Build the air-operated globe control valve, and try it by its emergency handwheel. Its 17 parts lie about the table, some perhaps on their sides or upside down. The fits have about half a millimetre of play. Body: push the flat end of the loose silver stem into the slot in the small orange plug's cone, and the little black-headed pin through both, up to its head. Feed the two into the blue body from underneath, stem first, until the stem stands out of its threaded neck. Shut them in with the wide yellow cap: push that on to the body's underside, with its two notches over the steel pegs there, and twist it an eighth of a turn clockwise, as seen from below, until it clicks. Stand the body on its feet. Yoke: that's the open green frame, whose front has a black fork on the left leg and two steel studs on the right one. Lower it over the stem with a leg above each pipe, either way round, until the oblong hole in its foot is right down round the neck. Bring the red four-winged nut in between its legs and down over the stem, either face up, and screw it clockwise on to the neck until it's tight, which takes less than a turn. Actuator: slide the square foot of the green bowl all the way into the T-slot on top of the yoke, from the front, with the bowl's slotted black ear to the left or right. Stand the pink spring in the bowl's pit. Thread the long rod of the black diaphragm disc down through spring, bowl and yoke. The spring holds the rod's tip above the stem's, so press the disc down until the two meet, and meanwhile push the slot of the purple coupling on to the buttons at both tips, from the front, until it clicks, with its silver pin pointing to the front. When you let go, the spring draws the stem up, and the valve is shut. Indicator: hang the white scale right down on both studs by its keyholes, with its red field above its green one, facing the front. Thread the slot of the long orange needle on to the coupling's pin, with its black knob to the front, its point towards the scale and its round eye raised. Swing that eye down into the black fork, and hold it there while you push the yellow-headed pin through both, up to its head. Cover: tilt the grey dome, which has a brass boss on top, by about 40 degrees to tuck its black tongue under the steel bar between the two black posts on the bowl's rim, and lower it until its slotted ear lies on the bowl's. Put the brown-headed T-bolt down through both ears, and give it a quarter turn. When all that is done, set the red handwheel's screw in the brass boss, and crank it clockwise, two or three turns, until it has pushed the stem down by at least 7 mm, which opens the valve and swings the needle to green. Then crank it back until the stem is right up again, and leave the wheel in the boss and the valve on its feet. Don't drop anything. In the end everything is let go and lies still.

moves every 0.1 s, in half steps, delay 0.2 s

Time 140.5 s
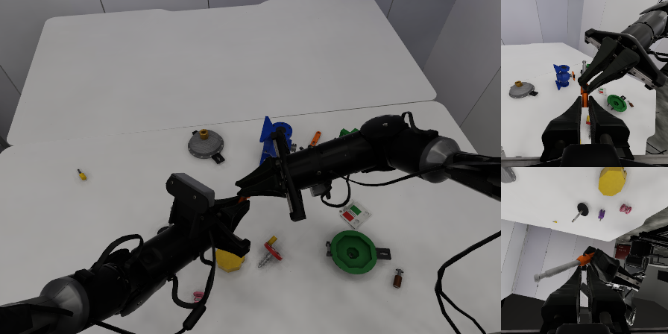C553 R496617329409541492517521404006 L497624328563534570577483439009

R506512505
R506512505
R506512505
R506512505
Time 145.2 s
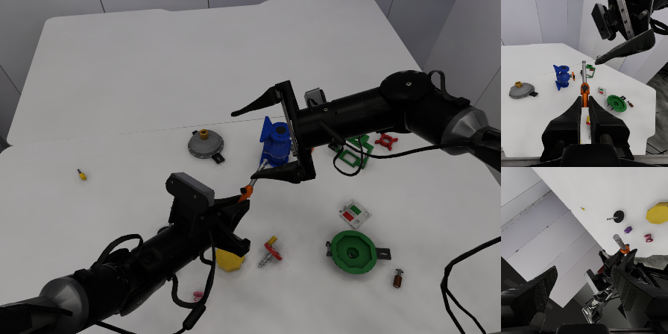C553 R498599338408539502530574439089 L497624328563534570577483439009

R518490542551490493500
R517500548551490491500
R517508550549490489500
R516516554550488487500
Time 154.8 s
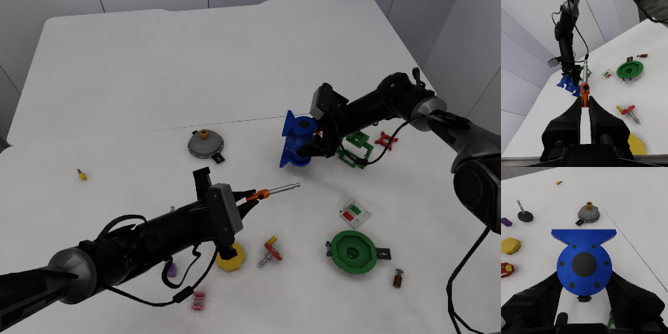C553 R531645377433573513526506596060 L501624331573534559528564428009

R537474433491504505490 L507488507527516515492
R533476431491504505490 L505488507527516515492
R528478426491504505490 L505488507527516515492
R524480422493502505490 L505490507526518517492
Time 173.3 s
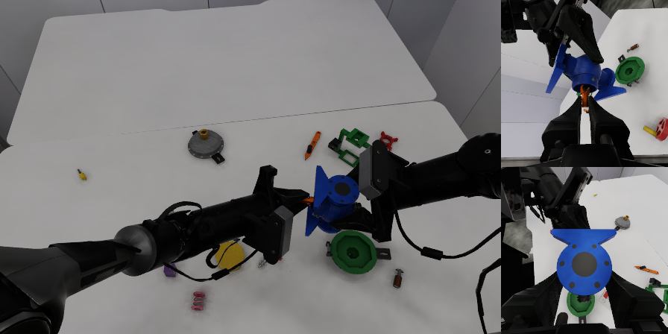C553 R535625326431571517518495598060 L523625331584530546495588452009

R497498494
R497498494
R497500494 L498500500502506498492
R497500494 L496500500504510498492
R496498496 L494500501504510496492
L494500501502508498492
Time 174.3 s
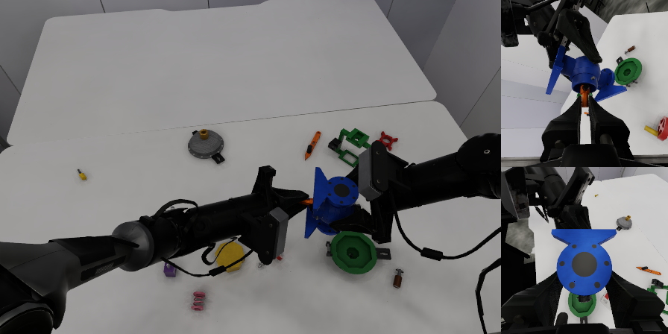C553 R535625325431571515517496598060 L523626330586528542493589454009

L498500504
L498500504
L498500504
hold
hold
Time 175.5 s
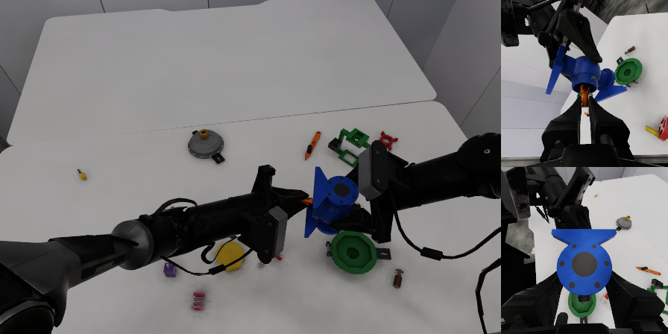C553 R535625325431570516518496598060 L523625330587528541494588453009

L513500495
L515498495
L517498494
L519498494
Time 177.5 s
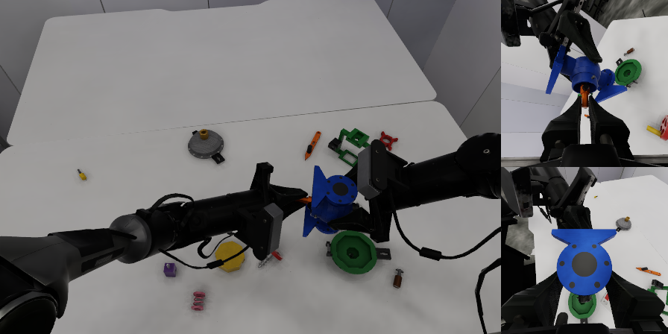C553 R534625325430570516518496598060 L522625331589527537493588454009

R506504503 L471506511
R508504503 L471506511
R508504503 L472506513498494502492
R508504505 L474506513500494502492
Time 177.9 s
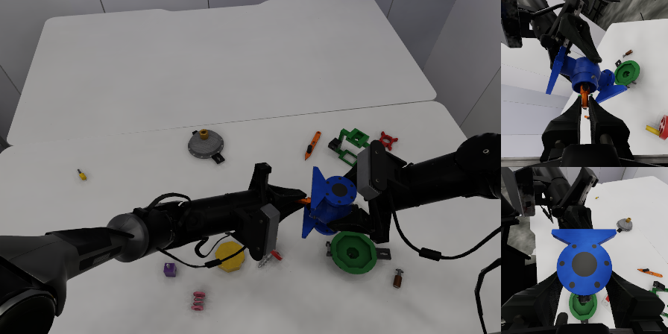C553 R533624325430570515517496598060 L522625330590526536493589454009

R508504505 L474506515500492502492
R508504505 L474506515500492502492
R508504505 L474506515500492504492
R508504505 L474506515500492504492
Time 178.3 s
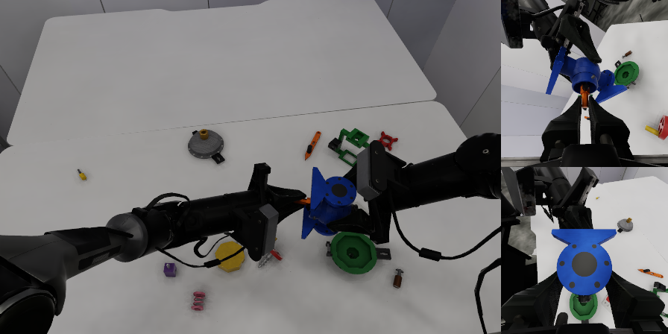C553 R533624325430569514517497599060 L522625330590526535493588454009

R508504505 L474508515500492502492
R508504505 L479506512500492504492
R508504505 L483504508497490506492
R508504505 L487502507497490506492
R508504505 L490500503497490508492
R508504505 L492500501497488506492
R506502505 L494498499497490506492
R504502504 L488500503498492504492
R502502504 L479500504498494504492
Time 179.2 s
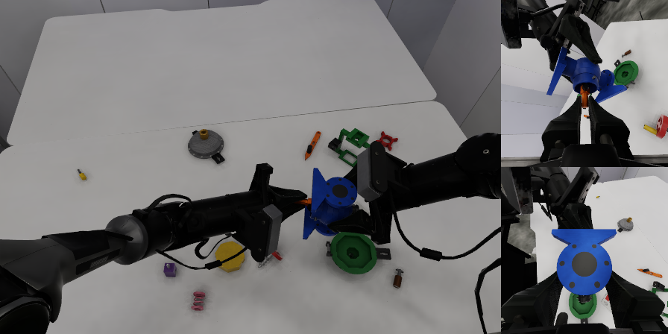C553 R534625325430570514516496599060 L522624329589528537492588453009

R502500504 L475500505498494502492
R502500504 L471500507498494502492
R500500504 L471502507
R498498504 L476498501
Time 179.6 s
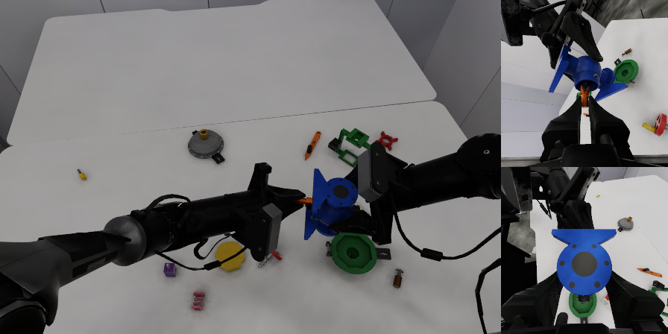C553 R534625325431571514516496599060 L520625331587529539492588452009

R498498504 L480498496
R498498504 L481498494
R498498504 L483496492
R498498504 L483496490
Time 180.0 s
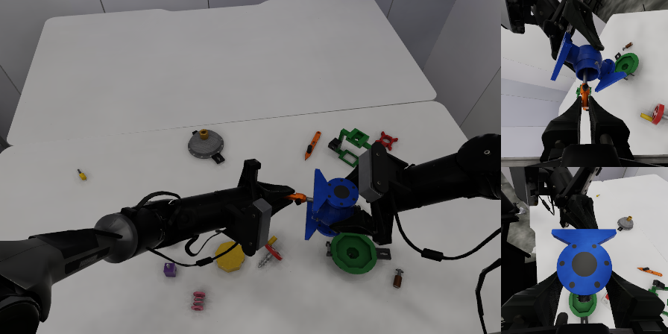C553 R534625325431571514516496599060 L517625332586530541492587452009

R498498504 L489494491
R500498504 L495494489
R500498504 L497494488
L499494488
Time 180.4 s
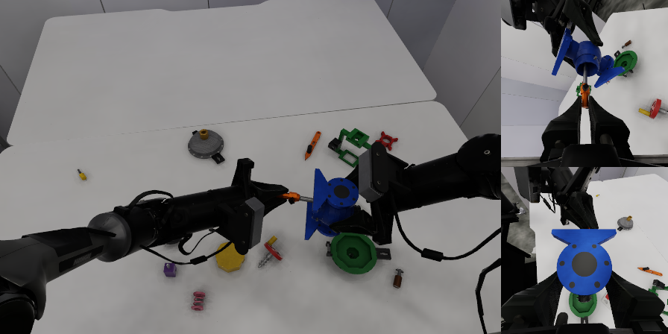C553 R534625325431571515517496599060 L514625333586531541492587452009

L499494488
L499496488
L499496490
L501498494
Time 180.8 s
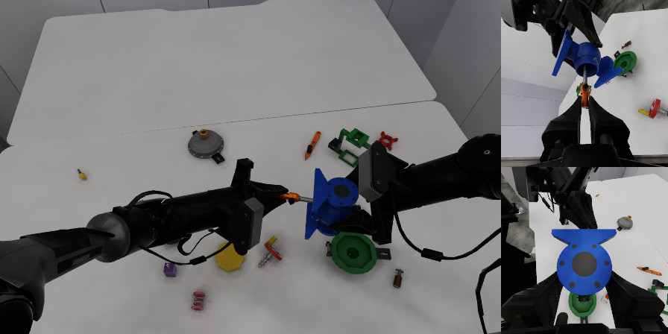C553 R534625325431571515517496598060 L514625332586530540492587452009

hold
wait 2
L504504498502500496492
L510508499505502494492
L510510501507502495492
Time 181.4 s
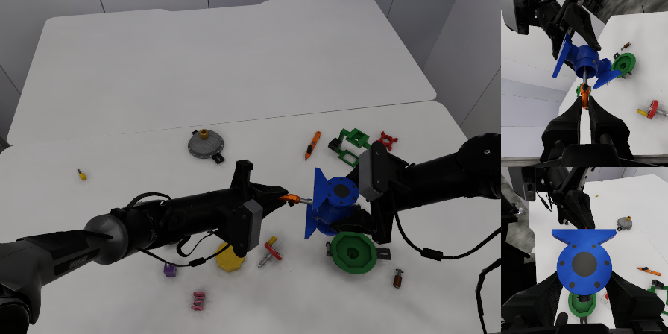C553 R534625325431570515517495598060 L514625331587530540492587452009

L512510501
L516508500
L520506498
L518506500
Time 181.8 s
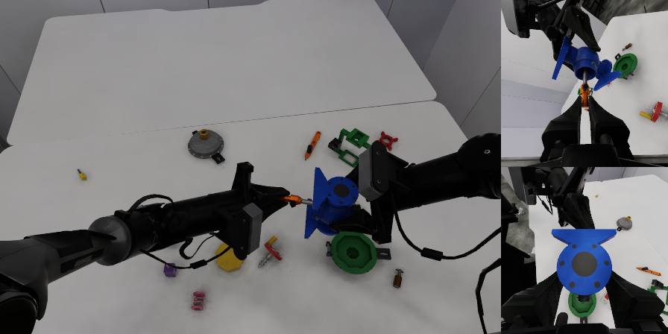C553 R534625325431570515517495598060 L515625331588526540494589454009

L510508503
L506508505
L503508506
L503508506
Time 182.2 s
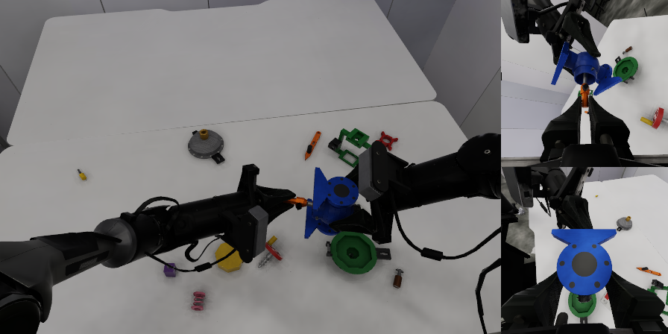C553 R534625325431570515517495598060 L517625330588526539495589454009

L503508506
L503506506
L501502506
hold
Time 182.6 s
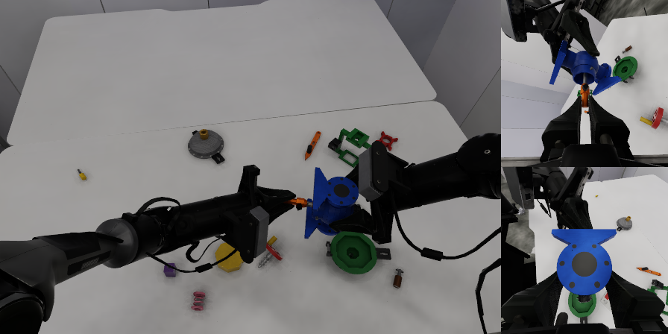C553 R534625325431570515517495598060 L517626330588526540494589454009

hold
hold
hold
hold
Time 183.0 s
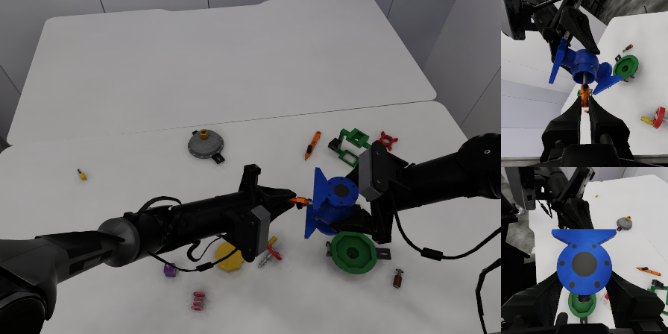C553 R534625325431570515517495598060 L518626331588526540494589454009

L502500500
L504500498498500500492
L506500499
L506498499
L506498499
L508498497
L509498495
L511498495
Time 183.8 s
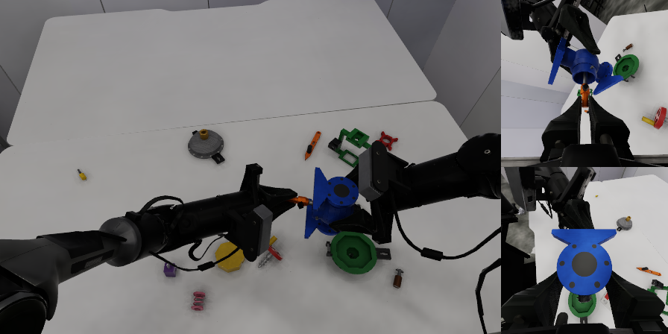C553 R534625325431570515517495598060 L518626331587527540493589454009

L511496493
L511496493
L511496491
L509496491
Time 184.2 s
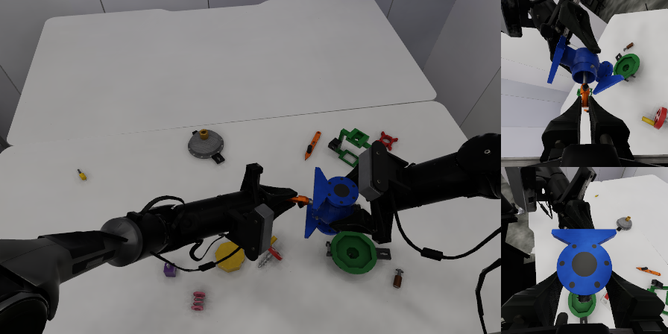C553 R534625325431570515517495598060 L518626332587528541494588454009

L509496491
L509496491
L509496491
L509496493
L509496493
L507496493
L507496495
L507496495
L505496494
L500496498500504496492
L498498500500506496492
L494498501500506496492
L492496503500508496492
L487496505500506496492
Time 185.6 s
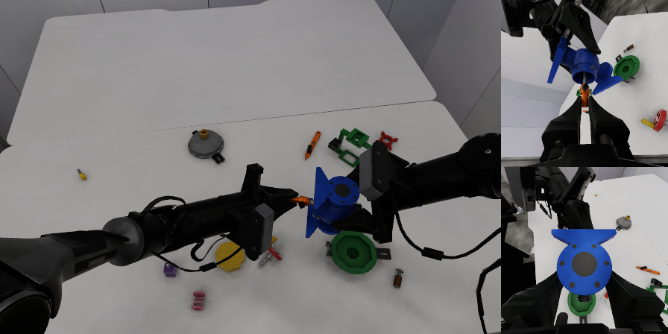C553 R535625325431571516517495598060 L519626332588527540495588452009

L483498506
L485498505
L485500507
L483506512500496504492
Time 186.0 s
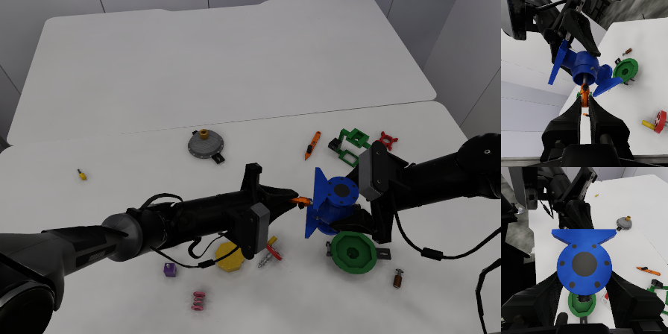C553 R534625325430570515517496598060 L519625330590524535495588453009

R504502500 L480506514500494504492
L480506514500494504492
L480506514502494504492
L483506512502496504492
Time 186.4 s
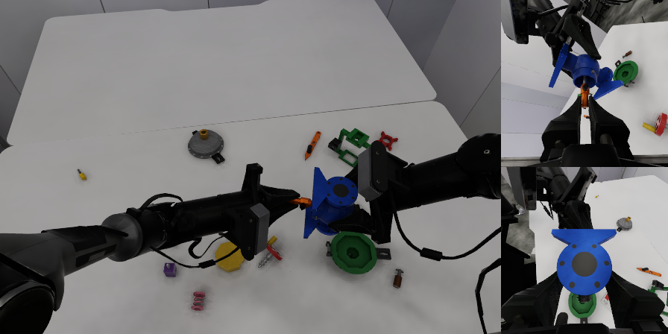C553 R534625325430570515517496598060 L519625330591524535495588453009

L487506509
L489504507
L493502505
L496502504
hold
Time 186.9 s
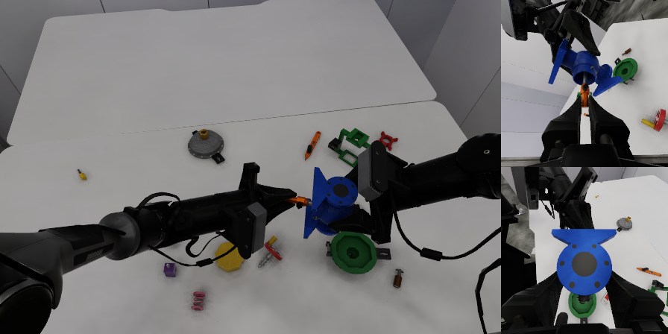C553 R534625325430570515517496598060 L518626331590525536495588453009

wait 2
L502498496
L505496492500498502492
L505498494
L502500496
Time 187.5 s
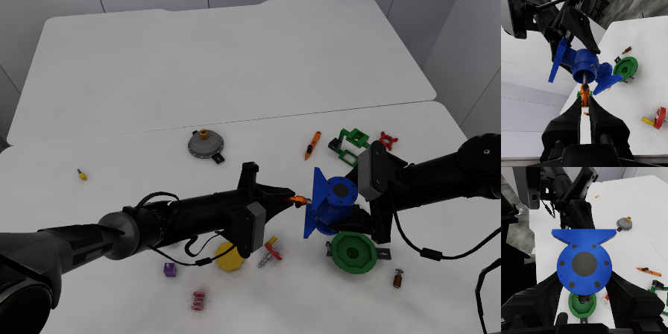C553 R534625325430570515517496598060 L517626332589525537494588454009

L504500496
L505500494
L505500494
L505500494
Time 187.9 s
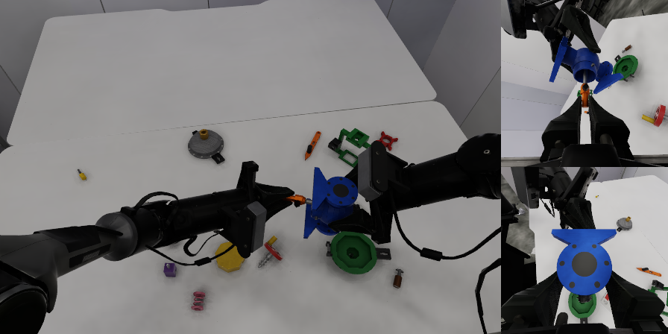C553 R534625325430570515517496598060 L517625332589526538493588454009

L504500496
L502500498
hold
hold
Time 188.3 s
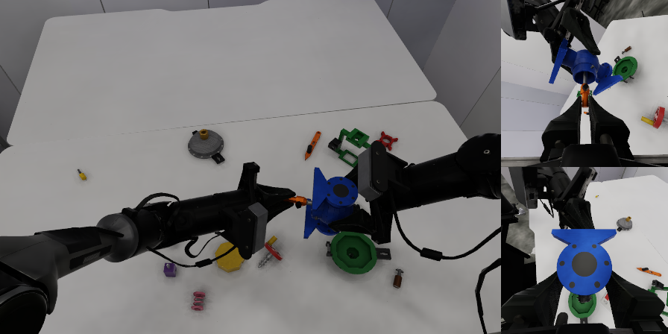C553 R534625325430570515517496598060 L517625331589526537494588453009

hold
L502500500
L504500498
L506500499
L506500499500500498492
L506500499
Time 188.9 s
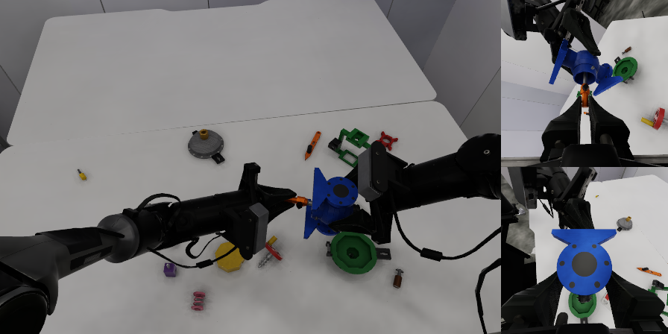C553 R534625325430570515517496598060 L518625331589526537494588453009

L506500499
L508502499
L508504499
L504504500
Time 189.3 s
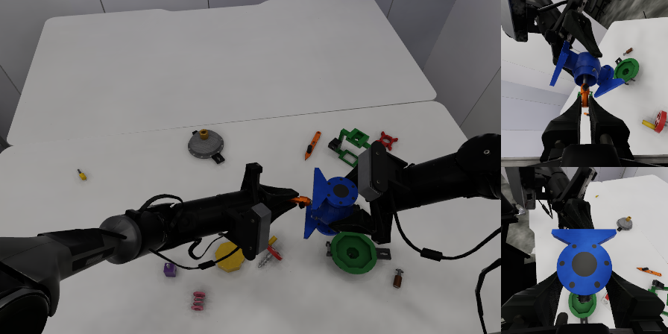C553 R534625325430570515517496598060 L519625331589525538495588453009

L502504502
L502504502
L502504502
L502504502
L502504502
L502504502
hold
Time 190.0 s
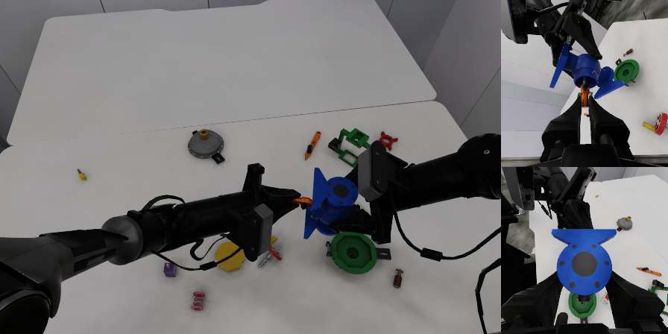C553 R534625325430570515517496598060 L519625330589525538495588453009

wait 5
L504500498
L510498497
L510500497
L512500497
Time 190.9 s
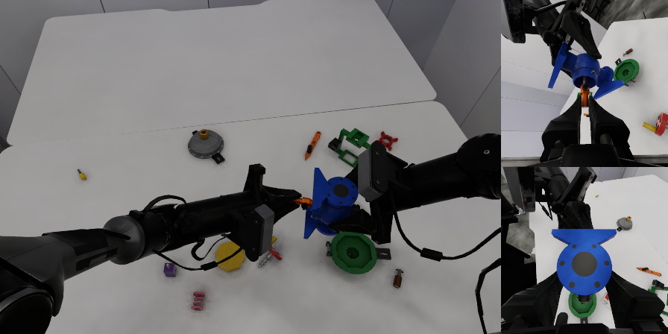C553 R534625325430570515517496598060 L520625330589525538495588453009

L514500497
L510500497
L510498497
L515498495
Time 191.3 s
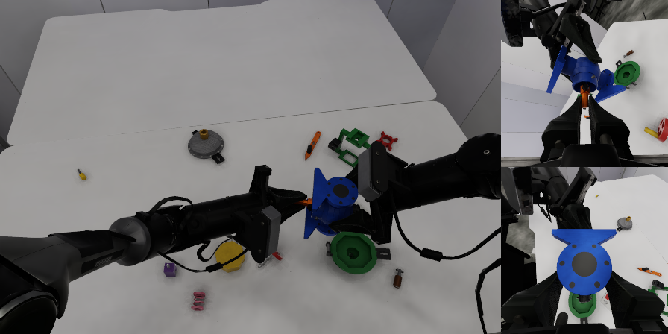C553 R534625325431570515517496598060 L522625330589525538495588453009

L515496495
R496498500 L513496495
R496498500 L515496493
R496498498 L515494492
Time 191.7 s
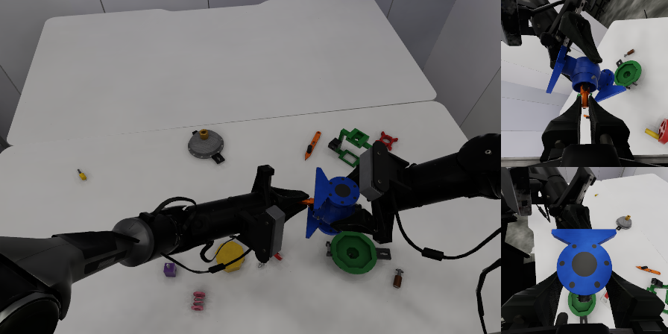C553 R535625325431571516518495598060 L523626330588526539495588453009

R496498498 L517494490
R494498497 L517494490
R494498495 L500500500500500500492
R494498495
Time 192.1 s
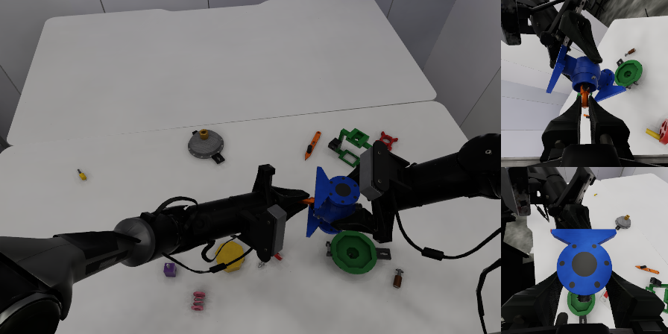C553 R535625326431571516518495598060 L523626331588527540495588453009

R494498495
R494498495
R494498495 L496500500500506498492
R494498497 L492500501500510496492
R496498498 L490500503501510494492
L488500503500506496492
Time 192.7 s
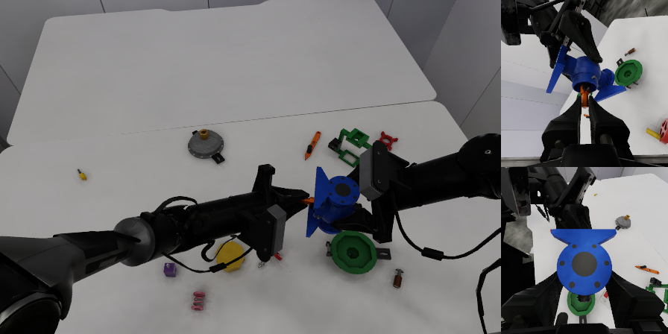C553 R535625326431571516518495598060 L523626331588526539494588453009

L485502505
L483502504
L479502506
R504502500 L477504508
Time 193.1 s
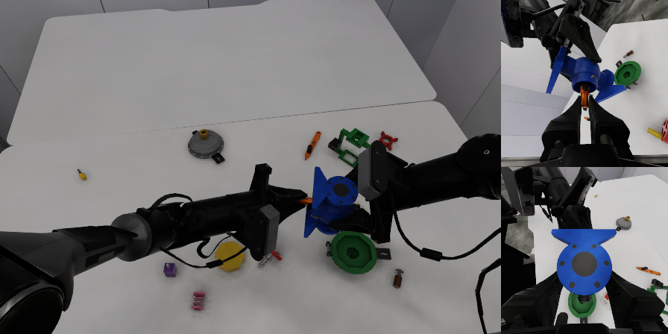C553 R534625325430570516518496598060 L522625330590524535494589454009

R506502503 L473506509
R508502503 L471506511
R508504503 L473508511
R508504503 L475508511
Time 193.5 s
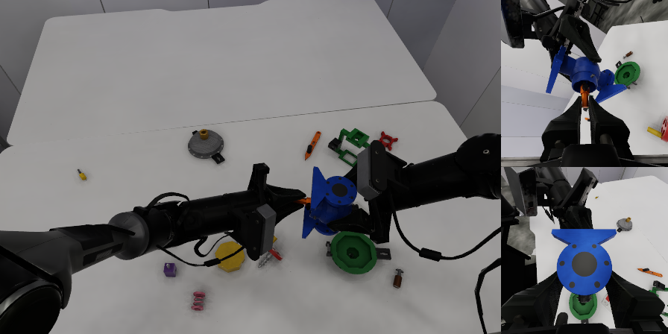C553 R533624325430570515517496598060 L522625330591523534494589455009

R508504503 L475508511498494502492
R508504503 L474508513498494502492
R508504505 L474508513498494502492
R508504503 L474508513498494502492
R506504505 L477508512498494502492
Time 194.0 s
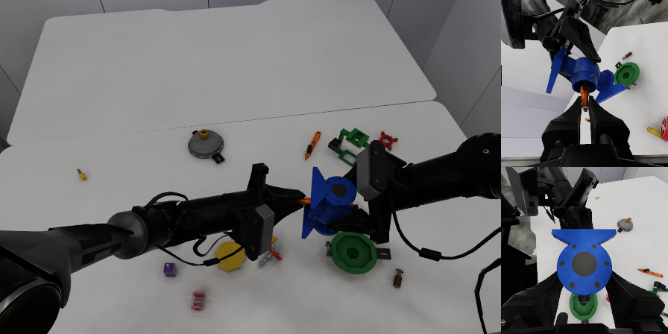C553 R533624325430570514517497599060 L521625330592523533494589455009

R508504505 L476508514498494502492
R508504505 L479508512498492504492
R508504505 L481506510497492506492
R508504505 L483506508499490506492
R508504505 L485506507499488506492
R508504505 L489506505499488506492
R508504505 L492504503501488508492
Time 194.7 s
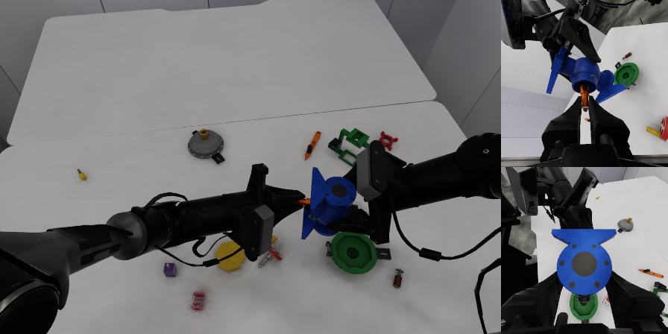C553 R533624324429569514516497599060 L521625330591523534494589455009

R506504505 L494504503501488508492
R504502504 L494502501501490506492
L503498494502492504492
R494498501 L509494489502494502492
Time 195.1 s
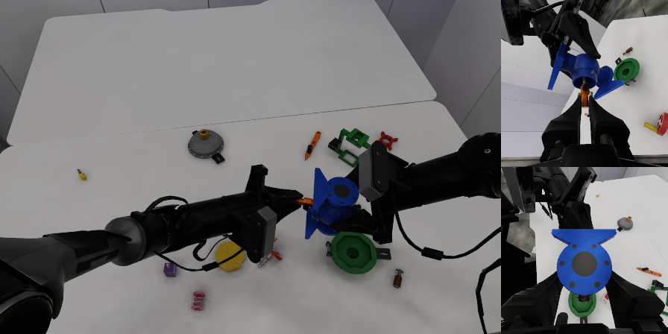C553 R535625325431571515516495599060 L520625331588526539494589455009

R494498501 L511494487
R494498499 L514492485502498504492
R496498500 L512494485
R494496497 L512494485
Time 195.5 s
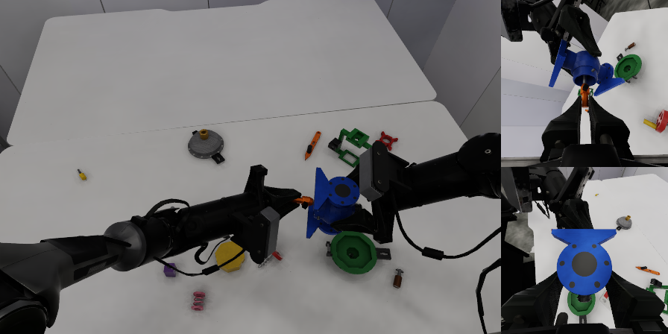C553 R535625326431571516517495598060 L520625331586528544494589455009

R494496497 L511494487
R494498497 L511494487
R496498498 L511496487
R496498498 L511494487
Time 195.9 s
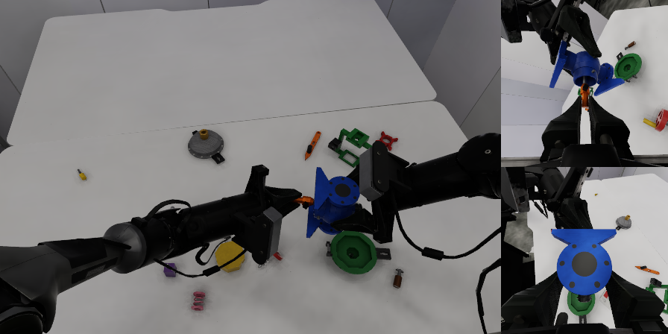C553 R535625326431571516517495598060 L520625331585529544493589455009

R496498498 L511496487
R496498498 L507498491
hold
R504502500 L496500502
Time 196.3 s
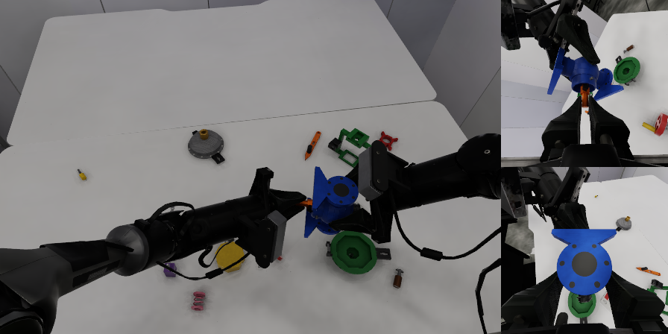C553 R534625325430570515517496598060 L522625329586528543492589456009

R504502500 L496498504
R504502500 L496498504
R504502502 L496500504
L498500502
L498500502
L500500504500500498492
L499502506
L502502504
L506500503
